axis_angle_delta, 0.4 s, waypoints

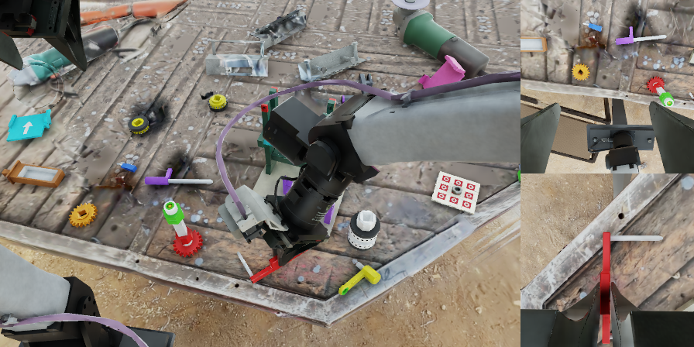R 159 47 45, -43 51 -74, 78 62 -3, 8. L 276 349 308, 46 1 -89, 2 -100 0, 87. Camera -82 1 558, 61 15 -78, 15 -99 -8

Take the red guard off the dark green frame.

right position: -0.8 0.0 -1.6; rotation: 0.22 0.60 0.76 3.4; gripper: 0.0
left position: 0.0 0.0 0.0
